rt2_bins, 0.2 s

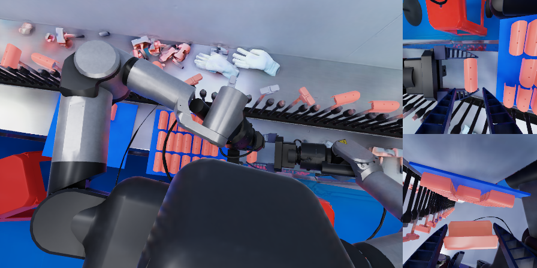R 240 -132 100, -9 91 -41, -95 -20 -25, 75. L 242 -109 173, -2 -41 -91, -8 91 -40, 44. Camera 122 20 864, 18 4 -98, 23 -97 0

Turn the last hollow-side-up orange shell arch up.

0 128 128 128 122 173 107 93 128 128 126 128 128 128 144
